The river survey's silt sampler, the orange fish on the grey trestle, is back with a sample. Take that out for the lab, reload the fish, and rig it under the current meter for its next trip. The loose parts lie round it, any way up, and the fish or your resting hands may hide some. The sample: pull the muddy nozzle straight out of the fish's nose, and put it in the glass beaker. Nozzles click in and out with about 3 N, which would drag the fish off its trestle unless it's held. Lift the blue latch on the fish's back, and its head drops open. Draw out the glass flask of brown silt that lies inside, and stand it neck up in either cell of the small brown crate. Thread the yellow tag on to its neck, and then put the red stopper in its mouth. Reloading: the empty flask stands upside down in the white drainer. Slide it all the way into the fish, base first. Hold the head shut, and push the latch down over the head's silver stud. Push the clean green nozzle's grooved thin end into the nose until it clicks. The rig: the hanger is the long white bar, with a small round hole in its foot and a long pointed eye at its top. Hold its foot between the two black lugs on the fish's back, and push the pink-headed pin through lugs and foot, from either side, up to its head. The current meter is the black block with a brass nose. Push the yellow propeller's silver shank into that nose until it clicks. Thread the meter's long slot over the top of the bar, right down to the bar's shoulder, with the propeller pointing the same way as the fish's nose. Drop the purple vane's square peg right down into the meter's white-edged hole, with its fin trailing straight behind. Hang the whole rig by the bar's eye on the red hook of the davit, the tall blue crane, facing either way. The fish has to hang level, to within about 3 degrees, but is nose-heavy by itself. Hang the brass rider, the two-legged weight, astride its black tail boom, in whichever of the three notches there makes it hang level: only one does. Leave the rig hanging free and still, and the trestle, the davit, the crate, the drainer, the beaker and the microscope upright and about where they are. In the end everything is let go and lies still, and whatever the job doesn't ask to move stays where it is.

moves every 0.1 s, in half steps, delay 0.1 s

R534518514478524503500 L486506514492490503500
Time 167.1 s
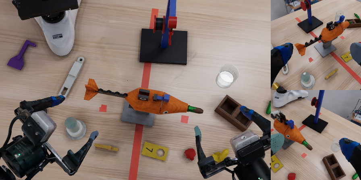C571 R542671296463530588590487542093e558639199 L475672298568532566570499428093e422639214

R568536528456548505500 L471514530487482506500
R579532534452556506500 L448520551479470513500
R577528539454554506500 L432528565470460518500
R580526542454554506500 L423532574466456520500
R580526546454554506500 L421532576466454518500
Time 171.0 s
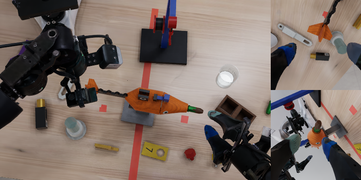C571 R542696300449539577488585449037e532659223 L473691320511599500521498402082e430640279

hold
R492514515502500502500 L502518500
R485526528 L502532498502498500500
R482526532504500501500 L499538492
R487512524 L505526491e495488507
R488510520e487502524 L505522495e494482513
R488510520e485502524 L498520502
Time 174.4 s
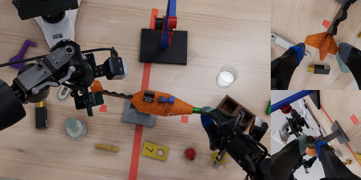C571 R541702306445534576485586450013e534660232 L477704318514599502522498403054e431638281

R550496500501508492490e509500509 L477500509501500508490
R543496505505504477490e501500506 L473502507501498510490
R538494511511500462490 L471502510501498510490
R536488516517492439490 L469502510501498510490
R536484518523484423490 L471502508501500510490
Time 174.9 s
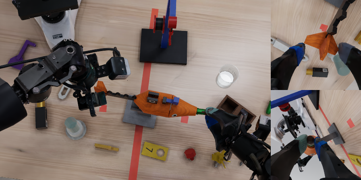C571 R543701307445540574505589455014e535659232 L478704318517599501523497403054e432639281

R537482522527478410490 L472502505501502510490
R535478524529476406485 L472502503501502510490
R543474537529474408484e540494479 L476502503501502510490
R550476546529472410483e553494491 L480502500501504510490
R568484562523470412482 L485502496499506508490
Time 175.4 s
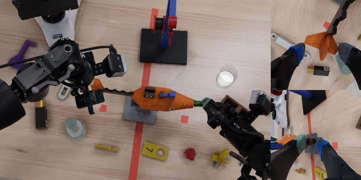C571 R543698313460557571573567487019e539659230 L476704320514599503526499403054e431638281

R583486580520472419482 L487500496499508506490
R589478596521472425486 L493502495498506502490
R560486591516466432500 L508502497
R548488575514474448500 L508502497
R500500500500500500500 L508502497
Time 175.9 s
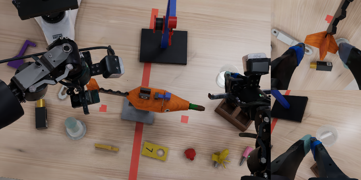C571 R558697333480565573598511518000e550656240 L473704320510599502522500403054e431638281

R500500500500500500500 L508502497
R508508503501496490500 L508500497
R511498509501498494500 L508500497
R511494505 L508500497
R510496501 L506500497
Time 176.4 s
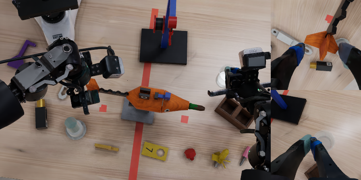C571 R556697332479565573598512518000e551656242 L473704320510599503523500403054e431638281

R510496501
R510496501
R508498499
R504498500
hold
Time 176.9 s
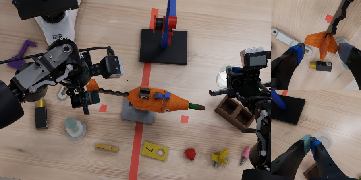C571 R557697333480565573598511518000e550656241 L473704319510599503523500403054e431638281

hold
R488498487500508512514 L500500500500500500514
R475496477501518524510 L500500500500500500514
R459498459499528536524 L520494498501520506512
R443502445496534547518 L540486501501538510500
R452502437487536556519 L551484502501542510487
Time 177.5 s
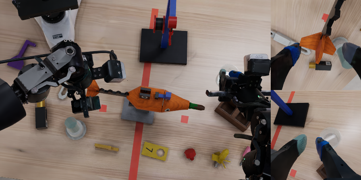C571 R552694327479559578595532501026e545658236 L476704318506600500510500400067e433638282

R463504432480536563510 L541486503501536508487
R490500439474534564505e483500464 L529488504501528508472
R505500441468532566500e505498475 L527488505503524508478
R521500443463528561500 L515492506502514504489
R526496446465528559500 L505494507
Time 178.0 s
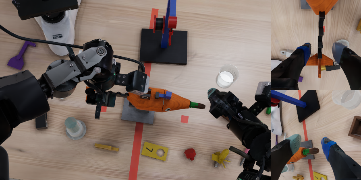C571 R548695313466562571561572467036e539659228 L484703316502600498486498401034e440638286

R514494452466530565500 L497494510
R500496456466532569500 L497494510
R480500470471530560500 L499494508
R466500486476528551500e487500492 L499494508
R457500493483520542500e483500492 L499496506
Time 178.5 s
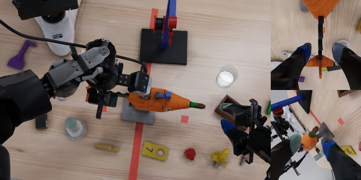C571 R548693303449556566499576435036e539659228 L485702316501600498485499401034e441638286

R463506493486514530500 L499498504
R477504497492508517500
R490502497497502508500
hold
hold
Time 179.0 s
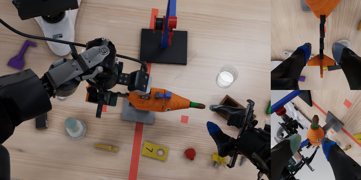C571 R543694302446553565486571431036e536659227 L485702317501600499485499401034e441638286

hold
hold
R492516513500498502500 L498502500
R487528526 L494506501500498500500
R487524528500496500500 L494506501
R487516526 L498504500500498500483
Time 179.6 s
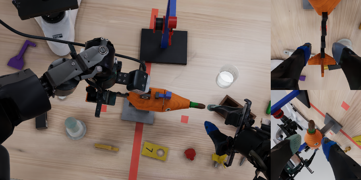C571 R541698305444553564485569430036e536659229 L484703317501600500486500401034e441638286

R487514522502496500500 L502502498500500500483
R488512520 L501502496500500500491
R490512515 L501502496
R491506511 L501502496
R489506509 L502502498500500500483
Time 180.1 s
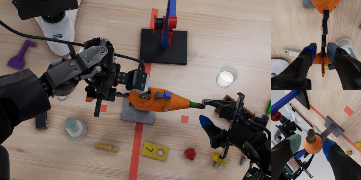C571 R540701308443552564486570430036e537659233 L484703317500600500485500401017e441638286

R489508511500498500500 L502502498500500500483
R487508512 L502502498500500500495
R488508514 L500500500500500500494
R491504509 L500500500500500500494
R495502505
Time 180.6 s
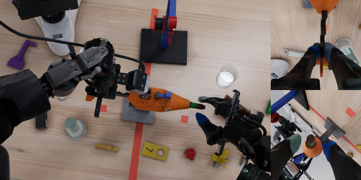C571 R538703310443552563485569429036e536659235 L484703317500600500485500401006e441638286

R496500502
hold
hold
hold
hold
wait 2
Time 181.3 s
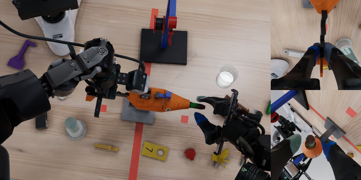C571 R537703310443552563486569429036e536659235 L484703317500600500485500401006e441638286

hold
R500496504500500500493
R501494506500500500493
R500496504500500500466
R500498502500500500469
R500498500500500500485
R500498500500500500487
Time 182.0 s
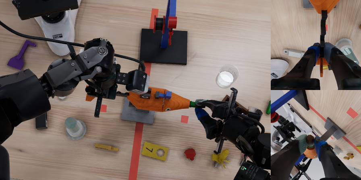C571 R537703311443553563487570429013e536659236 L484703317500600500486500401006e441638286

R500498500500500500487
R500498500500500500487
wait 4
R512498499
R522498497
R526498497
R532498498
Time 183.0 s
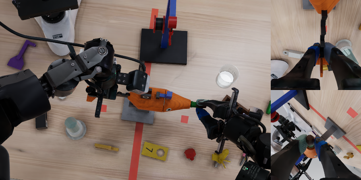C571 R538702310442552562487569429013e537659236 L484703317502600499486499401006e441638286

R528498499 L496500502
R530500498 L494500503
R534502498 L492500503
R538504499500504496490 L490500503
R542504499499506494490 L490502503
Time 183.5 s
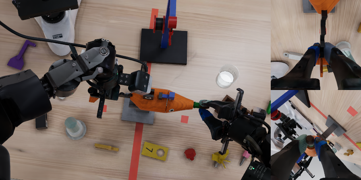C571 R539701310439550561486569429013e539659236 L486703317503600499485499401006e441638286

R546504498499506492490 L489502505
R548506498499508490490 L487502506
R544506500499508490490 L483502506501498506494
R540506501499508490490 L481502506501498508494
R538506501499508490490 L479502507503498508494
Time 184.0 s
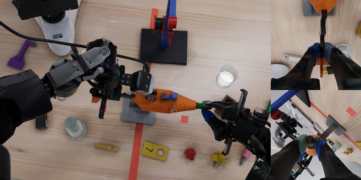C571 R541701309438549561485569429013e541659237 L487703316505600498485499401006e441638286

R538506501499508490490 L479504507503498508494
R536506501499508490490 L477502507503500508494
R536506501499508490490 L477502509503500508494
R536506501499508490490 L477502509503498508494
R536506501499508490490 L477504509503498508494
R536506501499508490490 L477504509503498508494
R536506500499508490490 L477502509503498508494
R536506501499508490490 L477502509503500508494
R536506501499508490490 L477502509503498508494
R536506501499508490490 L477504509503498508494
R522508501496510486490 L477504509503498508494
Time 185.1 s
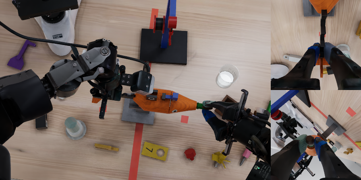C571 R541701309437549561485569429013e540659236 L487702316505600498485499401006e441638286

R508508501496514484490 L477502509503498508494
R488502501499512488490 L488502501
R465504496497506494490 L504500498
R467506496497506494490 L504500498
R469504498497506494490 L504500498
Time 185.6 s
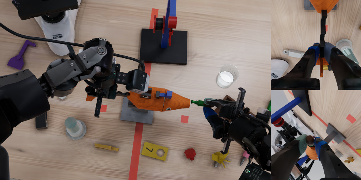C571 R542701311451556567487571431013e535660234 L484703317501600500486500401006e440638286

R473506495 L504500498
R475504495 L504502498
R479502495499496504490 L508502497
R485502496499496504490 L506502497
R491504495499496504490
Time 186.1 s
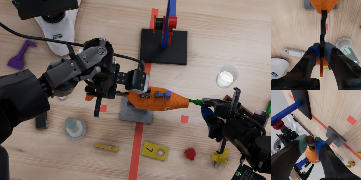C571 R541701311455558568487571431013e532660233 L483703318500600500486500401006e440638286

R495502495499496504490
R501502494499496504490
R507502493
R507504495
R506504497
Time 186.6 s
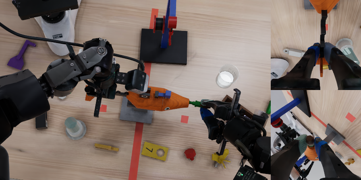C571 R541702310452557566487570430013e533660233 L483703318500600500486500401006e440638286

R504504498
R504502498
R504502498
R504502500
hold
hold
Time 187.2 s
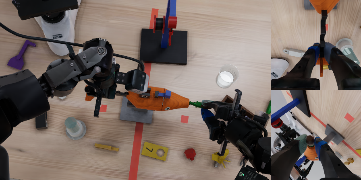C571 R541702310452558566486570430013e534660233 L483703318501600500486500401006e440638286

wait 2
R508500497 L500498498
R516500496 L498498498
R527496491501498494490 L496498500
R532490484500496488490 L496498500
R526476467501488464490 L494498501500502500494
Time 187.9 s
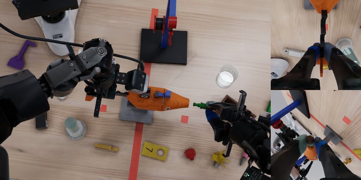C571 R545701309453559566490571430013e536659231 L483703318501600500486500401006e440638286

R516466452501480443490 L492498501
R505470461508470435490 L492498503
R505480475511466430490 L494498503
R507488495515462428490 L496498502
R505490507519458427490 L496496502
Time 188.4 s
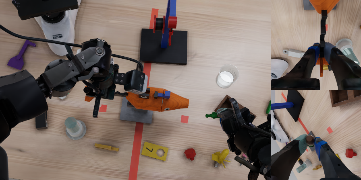C571 R550694303477574564548565441013e539658221 L483703317502600500486500401006e440638286

R506492515519458427490 L496496500
R506494519519458427490e540486479 L496496502
R510498531518460435490e544490499 L496498502
R513504541515462444490 L497498504
R522514564513468456490 L498498502
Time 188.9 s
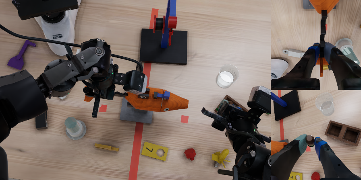C571 R554692310499570572593527475013e547656221 L483703317502600500485500401006e440638286

R527512585512472468490
R533510601511476472490 L498498502
R535508606513478474490
R527504589510482481490
R521500568506488487490
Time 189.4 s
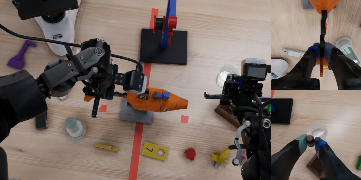C571 R561698331498565576600505498013e553655235 L482703317501600500485500401006e439638286

R509494539505494493490
R500494516
R497496504
hold
hold
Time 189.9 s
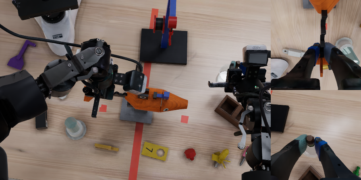C571 R562697335498563578600503500013e554654242 L482703317501600500485500401006e439638286

hold
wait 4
R498518502 L498500502
R494534503502500500490 L494500503
R494532499
R490526499
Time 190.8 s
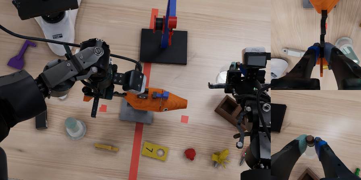C571 R562701336499562578600501500013e554654243 L482703317501600500486500401006e439637286

R496524500
R496526499 L502500500
R494516499
R494512501
R494514501
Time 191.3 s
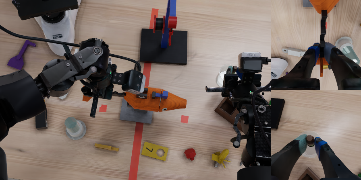C571 R562705336499562579600501500013e553654245 L482703317501600500486500401006e439637286

R494518499
R494518501
R494518501
R494512501
R494504501
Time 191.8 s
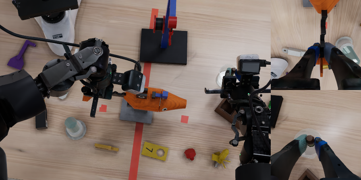C571 R562709336499562578600501500013e552654246 L482703317501600500486500401006e439637286

R494500501
R496502499
R496502499
R496502499
R496502499
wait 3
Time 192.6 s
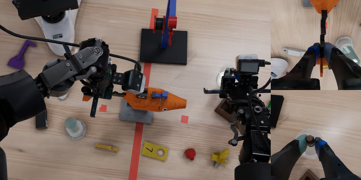C571 R562709336499562578600502500013e552654246 L482703317501600500485500401006e439637286

hold
R500500500500500500514
R500500500500500500507
hold
hold
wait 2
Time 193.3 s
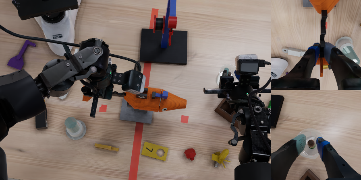C571 R562709336499562578600502500020e552654246 L482703317501600500485500401006e439637286

hold
R503490496
R507482493
R508464481
R510454468
R484450454508490501500
R459456443515480504500
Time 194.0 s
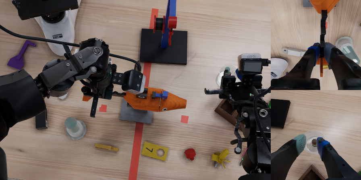C571 R559699332495559580600503504020e554654237 L482703317501600500485500401006e439637286

R427464431521466507508
R408468427525458509508
R404472425523456509510
R404472425523456507506
R409470431523458507508
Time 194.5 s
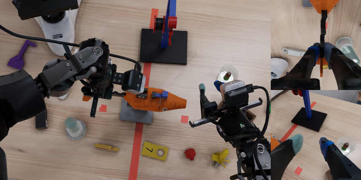C571 R537687317462537585592506539032e557652222 L482703317501600500485500401006e439637286

R413472434521460509506
R433480450515470506505
R453488464511478505500
R475492481506490501500
R493500493e512494500
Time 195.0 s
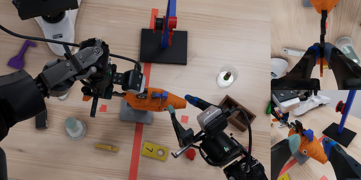C571 R522682307441523577580504560039e558650217 L482703317501600500485500401006e439637286

Re512494502
hold
hold
hold
hold
hold
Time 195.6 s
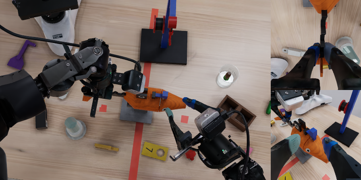C571 R522682306441524577580503560039e559649217 L482703317501600500485500401006e439637286

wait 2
R492506513
R483510524
R484512530
R485510526502502500500
R490506517
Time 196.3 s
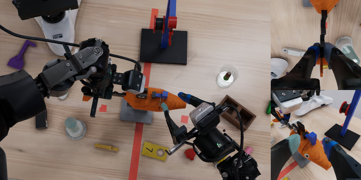C571 R519684310441523577580502560039e558651220 L482703317501600500485500401006e439637286

R490504513
R492506513
R492508513
R492506513e500504516
R490506515e500504516
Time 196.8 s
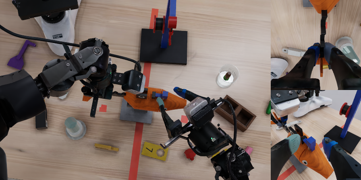C571 R517684313441522578580502560039e556653223 L482703317501600500485500401006e439637286

R493506511
R499504506500502498460
R500502502500500500460
R498502500500500500476
R500504500500500498484
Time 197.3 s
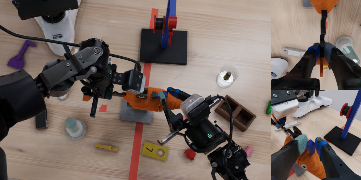C571 R516685315441523578580502560016e556653224 L482703317501600500486500401006e439637286

R500504500498500500484
R500502500500500500484
hold
hold
hold
hold
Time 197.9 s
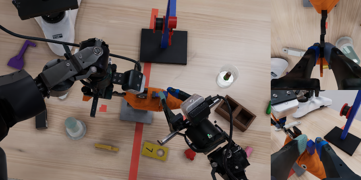C571 R516685315441522578580502560016e556653224 L482703317501600500486500401006e439637286

R500500500497500492490
R500498500496500484490
R498498498495500472490
R496494499496500468490
R496494500496500464490
R494490501495500462490
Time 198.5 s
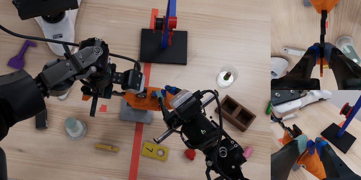C571 R514684315448538577579486560016e556653225 L481703318501600500486500401006e439637286

R494490501495500460490
R492492499495500462490
R490492501495498462490
R490494501495498462490
R492494503496498464490
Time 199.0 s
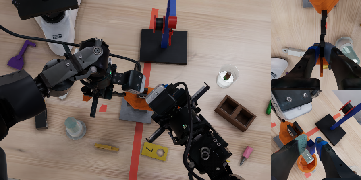C571 R512683315465558574570463562016e555654227 L482703317501600500485500401006e439637286

R492494503496498466490
R494494503497500474490
R494494503500500480490
R496494500501500490490
R498496500
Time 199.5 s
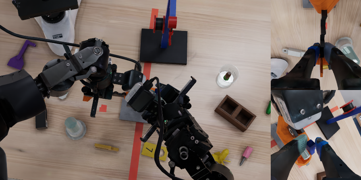C571 R511683315478566572561452563016e552656232 L482703317501600500485500401006e439637286

R502498500
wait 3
R500498500500498500514
R502498500500498500514
R500498500500500500511
hold
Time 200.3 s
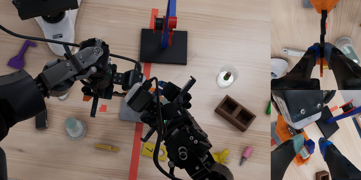C571 R511683315478566572560451563028e553655232 L482703317501600500485500401006e439637286

hold
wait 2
R508484481
R515468462
R520466451
R518470449
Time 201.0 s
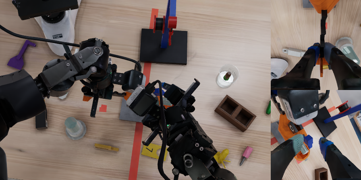C571 R513677311477565573561451562028e554655229 L482703317501600500485500401006e439637286

R512488466489508509500
R508506485481518523500
R513514494472530538500
R514514496468538550500
R518518496463544555500
